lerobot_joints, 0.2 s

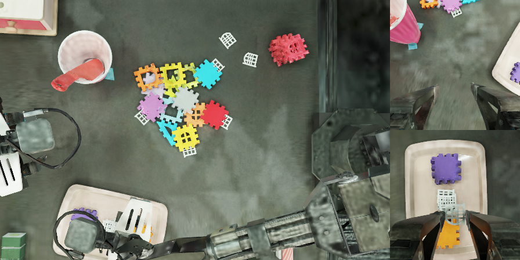R joints 19 33 -10 -11 53 41, -150 50 61, 7 28 -96, 96 -26 -1, 27. L joints -2 -24 56 12 37 -28, 20 204 105, 11 -37 -92, -95 -30 1, 51. Camera 13 3 840, 4 -13 -99, 0 -99 13
{"right_j1.pos": 19.1, "right_j2.pos": 32.5, "right_j3.pos": -9.6, "right_j4.pos": -11.2, "right_j5.pos": 53.3, "right_j6.pos": 40.7, "right_grip.pos": 53, "left_j1.pos": -1.7, "left_j2.pos": -24.2, "left_j3.pos": 56.0, "left_j4.pos": 12.0, "left_j5.pos": 36.5, "left_j6.pos": -28.0, "left_grip.pos": 100}

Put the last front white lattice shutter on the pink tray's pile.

{"right_j1.pos": 19.4, "right_j2.pos": 34.5, "right_j3.pos": -13.4, "right_j4.pos": -11.4, "right_j5.pos": 54.8, "right_j6.pos": 41.8, "right_grip.pos": 43, "left_j1.pos": -1.7, "left_j2.pos": -24.2, "left_j3.pos": 56.0, "left_j4.pos": 12.0, "left_j5.pos": 36.5, "left_j6.pos": -28.0, "left_grip.pos": 100}
